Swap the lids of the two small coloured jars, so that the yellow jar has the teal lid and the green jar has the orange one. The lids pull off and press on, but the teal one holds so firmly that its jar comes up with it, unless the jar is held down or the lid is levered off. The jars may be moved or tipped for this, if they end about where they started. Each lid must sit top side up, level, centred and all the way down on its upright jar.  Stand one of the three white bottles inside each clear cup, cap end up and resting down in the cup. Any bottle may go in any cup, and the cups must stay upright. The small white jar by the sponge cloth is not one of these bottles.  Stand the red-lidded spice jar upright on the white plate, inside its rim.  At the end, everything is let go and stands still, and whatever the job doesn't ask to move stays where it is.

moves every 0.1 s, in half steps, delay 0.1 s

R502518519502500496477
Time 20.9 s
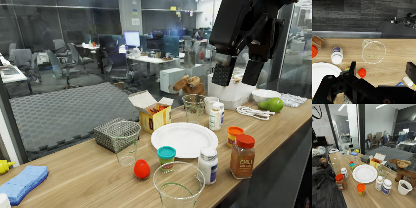C521 R528524321478597493428479434083e645431269

R503538539502498492477
R505558561504496488479
R504570576505496485489
R501574583505494485500
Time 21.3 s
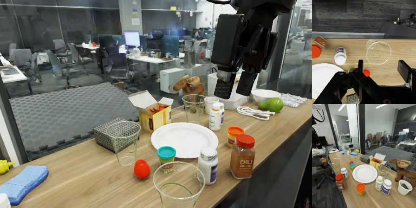C521 R529527324480598494427481434061e642430271

R497552563505494489500
R495550563505494489500
R496552565505494489500
R498558575506494487500
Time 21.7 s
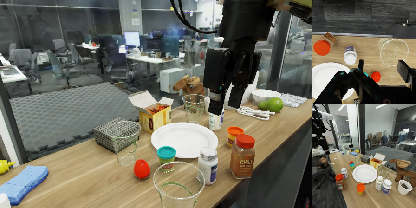C521 R530538334487599496427488433059e632428278

R498546562505494489500
R497552563504494488500
R496556565504494488500
R497564572506494487500
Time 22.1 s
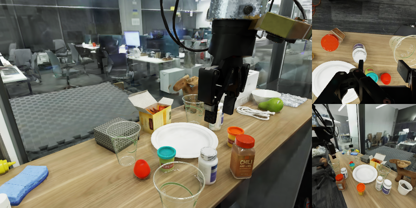C521 R531545342493600497427493432059e625428284

R498550557504494491500
R496562547504496493500
R496572538503496495500
R498580535503496495500
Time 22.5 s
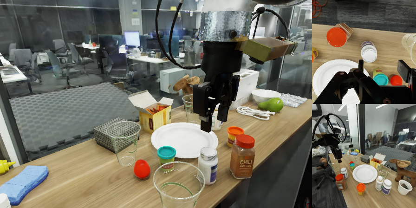C521 R531554349498600499428497430059e618429291

R499566529503496495500
R497560523
R495550518
R495544513
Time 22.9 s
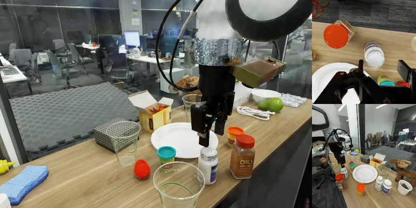C521 R531564352500600499429499429059e611431297

R498540513
R499534511
R501528512
R502524510
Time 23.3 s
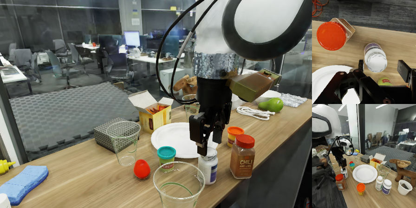C521 R531570352500600498430499429059e608433300

R502522510
R502520510
R503520508
R503516508
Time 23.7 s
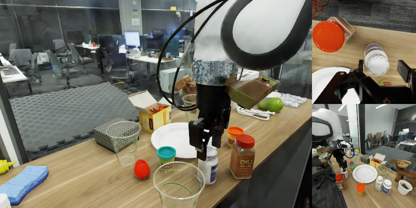C521 R531573352500600498430499429059e606434302

R503510508
R503506508
R503502508
R503500508
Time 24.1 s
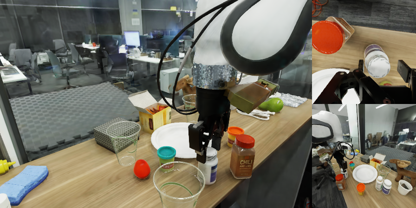C521 R531575352500600498430499429059e605434302

R503500508
R504500506
R503502504
hold
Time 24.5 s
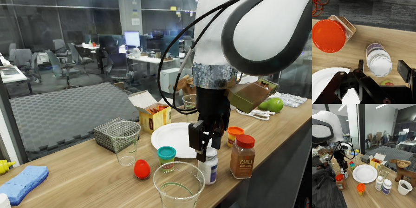C521 R531574353500600500430500429059e605434302

hold
hold
R501502498500500500460
R501500498500500500460
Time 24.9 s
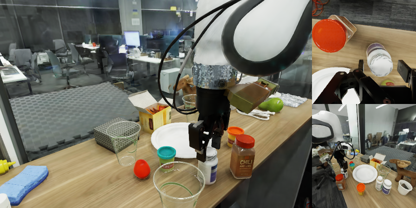C521 R531575353500600500429500429058e605434303

R501500498500500500460
R501500498500500500460
R501500498500500500461
R501500498500500500461
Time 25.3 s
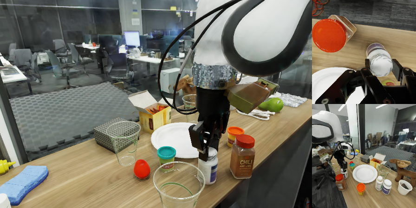C521 R531575353500600500429500429039e605434303

R501500498500500500461
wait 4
R501476498
R501450498
R500408496
R500372491
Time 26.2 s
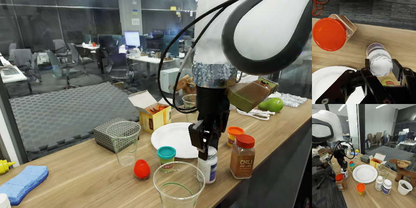C521 R531573354500600500429500429039e607434301

R491350473498496499490
R480344456498494499490
R468372435496488500490
R460402419494486499490
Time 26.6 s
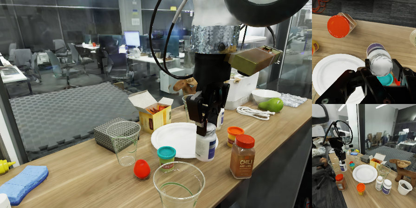C521 R528555353500600503431501428039e614430294

R460430419494486499490
R455456417495486497490
R454470419495486497490
R453476420493486496490
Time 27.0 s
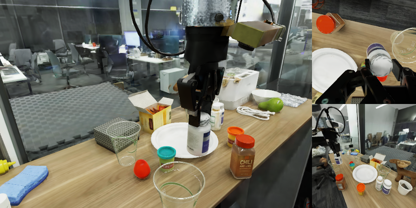C521 R521546342498600503436501423039e617429289

R466480438493490496490
R470484449493490496490
R473488455493492496490
R472490457493492496490
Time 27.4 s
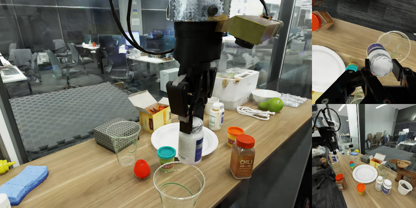C521 R516544334498600503441501419039e617429288

R473492460493494496490
R476492463493496496490
R480492468493496496490
R483492471494496495490
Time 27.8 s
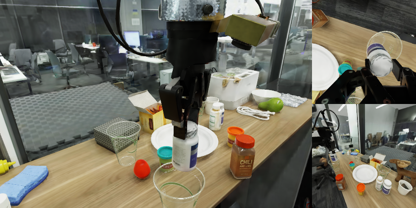C521 R513544330498600503444501417039e616429287

R483492471494496495490
R483492471494496495490
R484492474494498495490
R490490479494498495490
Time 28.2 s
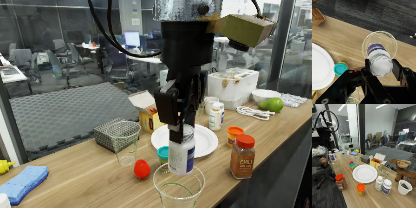C521 R511544327498600503446501416039e615429288

R492490485496498496490
R496490487496500496490
R496490489496500496490
R496492489496500496490
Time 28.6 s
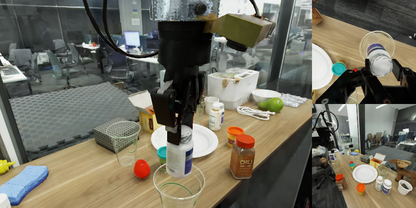C521 R510544326498600502446501416039e614430288

R498492490496500496490
R498492490496500496490
R498492490496500496490
R498492490496500496490
R498492490496498496490
R496492491495500497490
R496494494
R498496495
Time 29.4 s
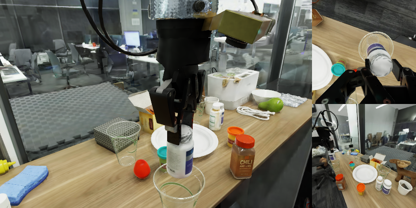C521 R510544325499600502446501416039e614430288

R500498496
R500498496
R499498497
hold
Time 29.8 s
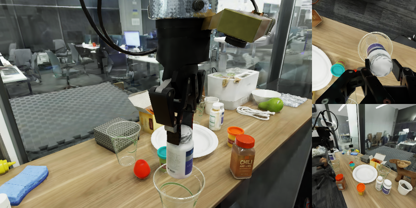C521 R510543325500600501446501416039e614430288

hold
hold
R500518500
R500538500
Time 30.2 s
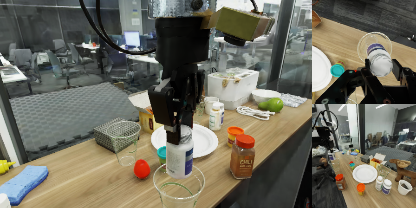C521 R510543325500600500445500416039e613430288

R500566500
R499588502
R498580504
R500584504
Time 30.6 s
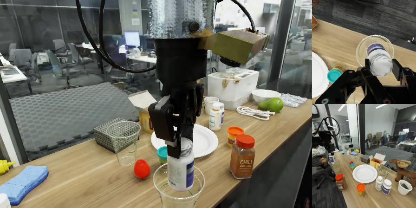C521 R510551324502600498445499416039e610431290

R499578506504498504490
R499572506506498505490
R501552507507498504490
R501544507507498504490
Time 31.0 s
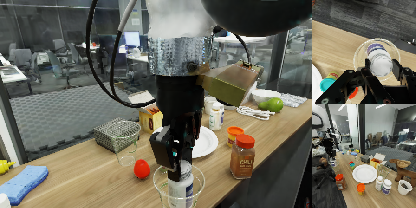C521 R510562324502600497446498416039e605433294

R500538509507498504490
R500536509506500505490
R501534507506500505490
R503530508506500505490
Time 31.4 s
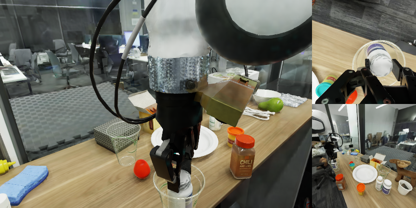C521 R510567324502600497446499416039e602434296

R503528508506500505490
R503526508507500504490
R503524508507500504490
R503522508507500504490
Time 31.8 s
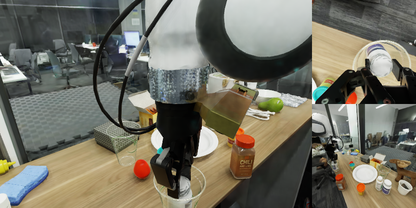C521 R510571324502600497446499416039e600435298

R503516508506500505490
R503510508506500505490
R503506508506500505490
R503504508506498505490
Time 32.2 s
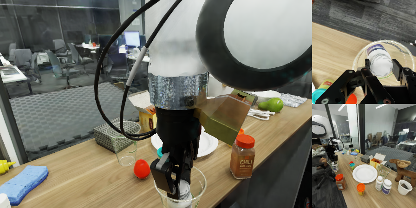C521 R510572324502600497446499416039e599436298

R504504506506498505490
R505504507506498505490
R505504507506498505490
R505504507506498505490
R505504507506498505490
R505504507507498504490
R506504505505500503490
R507502504
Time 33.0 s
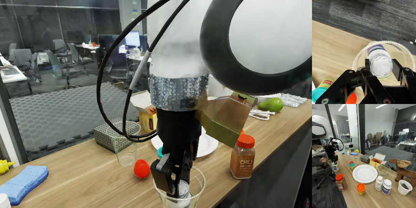C521 R509573324501600498446499416039e599436298

R507502504
R507502504
R507502504
R508502502
R508502502
R508502502
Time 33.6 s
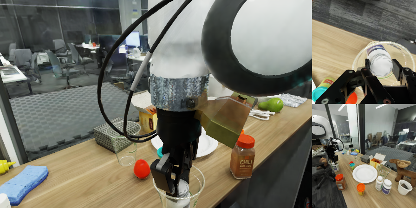C521 R509573325500600499446499416039e599436298

R508502502
R508502502
R507502499
R505502498
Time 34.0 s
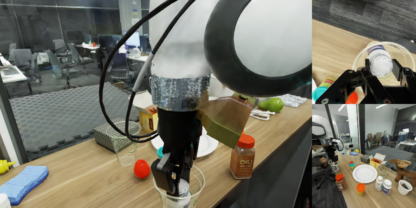C521 R510573325500600499446499416039e599435298

R505502498
R505502498
R504500497
R504500497500500500514
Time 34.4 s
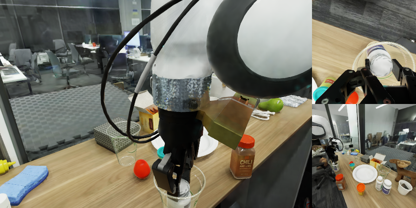C521 R510573325500600500446500416039e599435298

R504502497500500500509
R504500497501500498509
hold
R495496497
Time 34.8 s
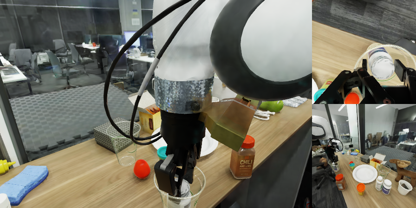C521 R511574325500600500446500416048e599435298

R493494496
R493494496
R495494497
R494494499
R494494499
R492494498
R496466500
R497436501
R519400516
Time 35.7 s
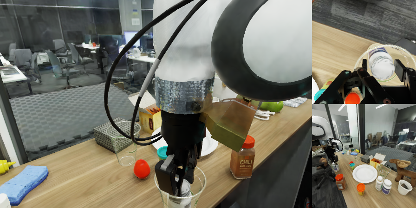C521 R511573325500600501446500416048e600435297

R542370528
R565382539496502498500
R579404544
R588434544
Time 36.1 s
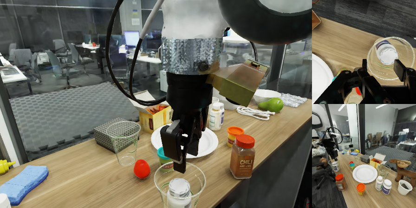C521 R515559331499600502444502417048e609431293

R570460526494498499500
R568476525494500499500
R569482528494500499500
R576486536494500499500
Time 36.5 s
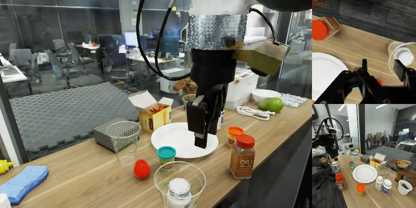C521 R526554339499600503443502418048e617429289

R562484529494498499500
R563484531494498499500
R564484532494498499500
R569484537
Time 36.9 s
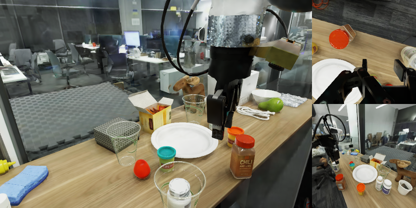C521 R536554345500600502441502419048e621429287

R558484531495498502500
R552484526
R544484520496498500500
R537484516
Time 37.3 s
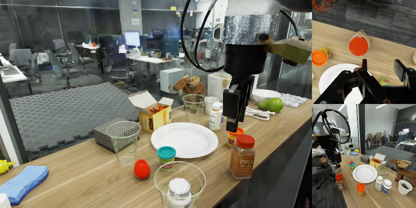C521 R545554352500600502440502420048e625428287

R532484516
R527484513
R523484512496498500500
R520484510
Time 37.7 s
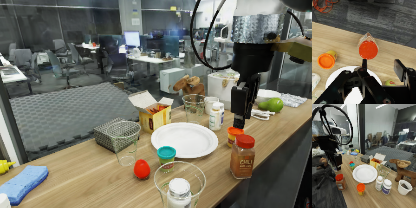C521 R549554355500600501440501420048e626428286

R518484509
R519484507
R519484507
R515484505
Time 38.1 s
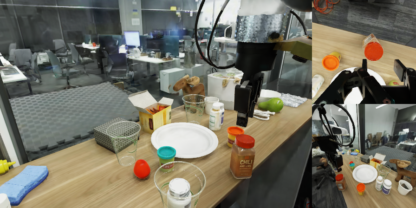C521 R552554356500600501439501421048e627428286

R510484503
R505484498
R504484497
R502484496
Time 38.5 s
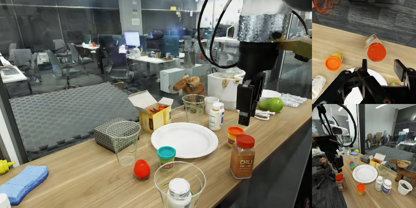C521 R553554357500600501439501421048e627428286

R502484496
R502484496
R502484496
R502484496
R501486498
R498488499
R496492500
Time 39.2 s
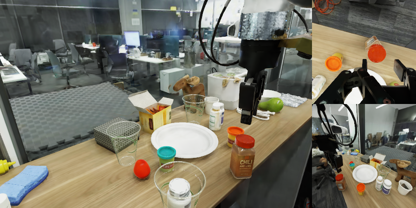C521 R554553357500600501440501420048e628428285

R494496499
R494498499
R494498499
R493500501
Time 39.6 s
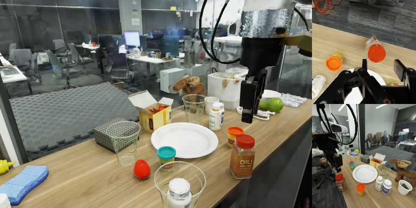C521 R554552357500600500441500420048e629428284

R495500502
R496502500
R497502501
R497502501
R497502501
R497502501
R497502501
R497502501
R497502501
R497502501
R497518501500500500516
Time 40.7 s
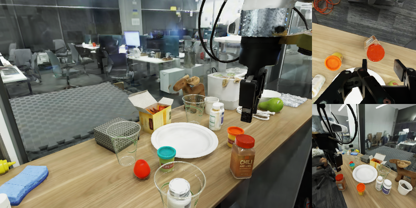C521 R554552357500600500440500420048e628428285

R499534502500500500516
R498554504500500500514
R497566505502500501505
R495568506
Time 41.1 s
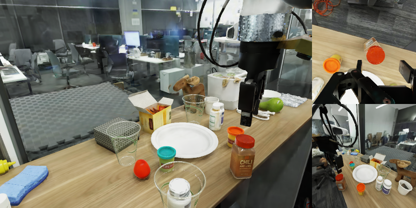C521 R554555356501600498441500420064e627428286

R496554504
R497546505
R497538505504500504500
R498534504504500504500
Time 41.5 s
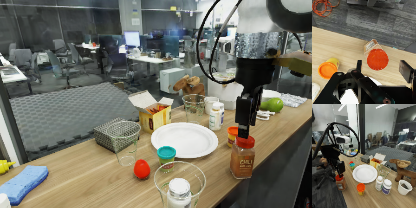C521 R554562357502600498440499420065e622429291

R498532504504500504500
R499530502504500504500
R499530502504500504500
R499530502504500504500
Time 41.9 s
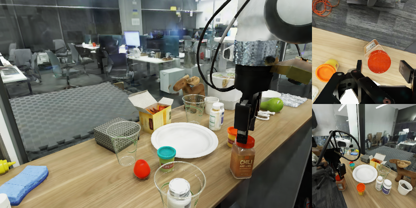C521 R554566357502600498440499420065e620429293

R499526502504500504500
R499520502504500504500
R499514502504500504500
R499510502504500504500
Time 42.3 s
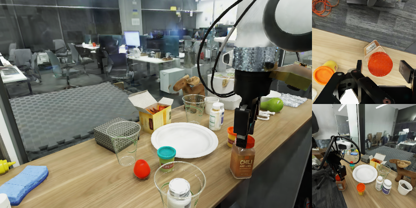C521 R554568357502600498440499420065e619429294

R499508502504500504500
R500508500
R502506501
hold
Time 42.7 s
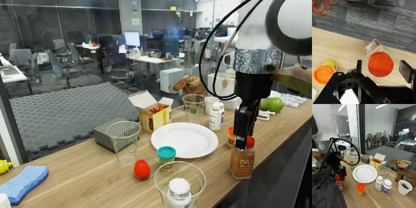C521 R553569357500600499440499420065e619430294

hold
hold
hold
R500500500502500501460
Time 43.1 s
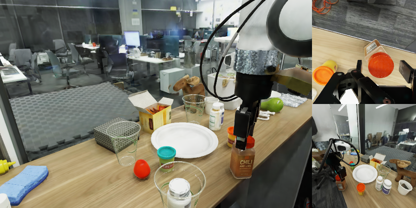C521 R554569357500600499440499420065e619430294

R500500500502500501460
R500500500500500500460
R502500501501500498460
R502498501501500498460
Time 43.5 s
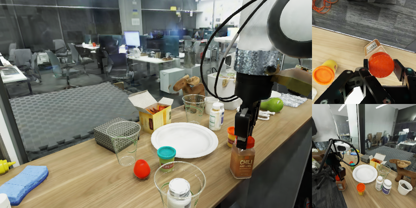C521 R553570357500600500440500420044e619430294

R502500501501500498460
R502500501501500498460
R502500501
R502500501
R502500501
R502498501
R496476509
R489452517
R474440538501502498490
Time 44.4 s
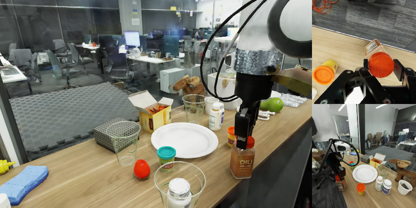C521 R553569357499600500440500420044e619430294

R461434556499504497490
R455438567499506497490
R451454576497506496490
R446472580496508496490
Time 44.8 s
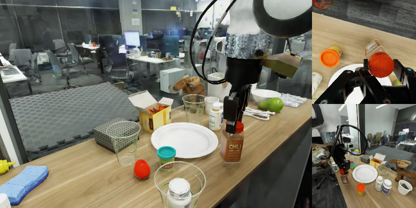C521 R548561364498600502440500420044e618430295

R445486582496508496490
R440494584496508494490
R436498587496508494490
R437498585495508493490
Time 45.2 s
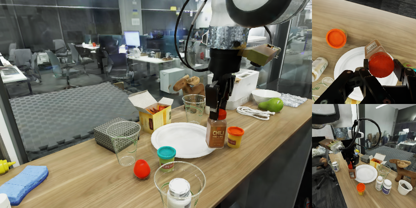C521 R540558376497600502438500422044e613432301

R438498588495508493490
R437498589496510494490
R438498588496510496490
R455498563496508496490
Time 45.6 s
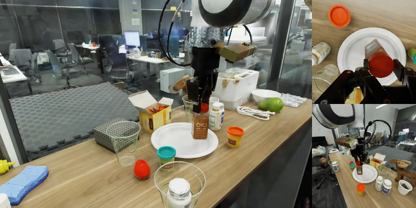C521 R532558387498600502436500423044e606436309

R464516549496506496490
R473528536496506496490
R477536529496506496490
R478534525496506496490
